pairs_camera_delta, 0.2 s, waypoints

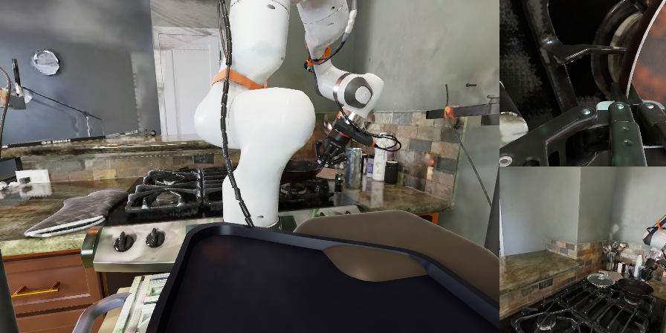R 253 7 936, -46 85 24, -88 -48 0, 4. Camera 295, -2 -98 -20

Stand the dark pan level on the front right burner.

position x=-6 y=+9 z=-1 rotation rx=-0.4 ry=-1.0 rz=+0.7 grip=-4
